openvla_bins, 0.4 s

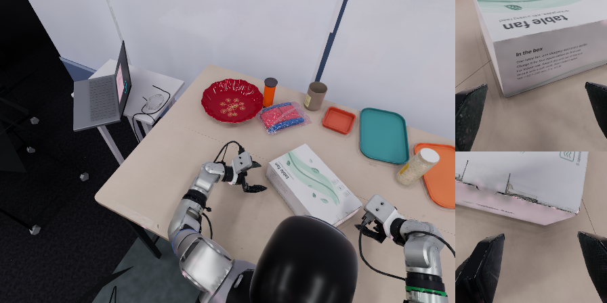R 382 185 755, -28 0 96, 70 -68 20, 61. L 105 79 858, 93 10 35, 14 77 -62, 81. Camera 811, 0 -58 -82

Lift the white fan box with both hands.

132 123 137 106 142 108 192 135 122 132 131 129 129 255
